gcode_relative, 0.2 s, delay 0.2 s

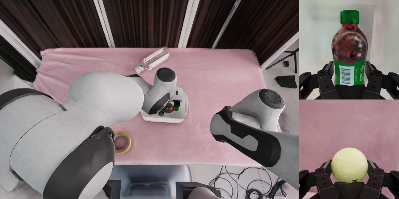R 333 -345 112, 0 2 -100, -100 0 0, 61. L 452 -66 39, 0 0 -100, -100 6 0, 55. Camera 143 -20 849, 40 2 -92, 2 -100 -1

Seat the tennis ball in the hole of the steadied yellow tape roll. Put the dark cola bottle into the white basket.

T1 G91 G1 X-0.1 Y0.1 Z-0.4 A0.0 B0.0 C0.0 S20.7
T2 G91 G1 X0.0 Y0.0 Z0.0 A0.0 B0.0 C0.0 S15.8
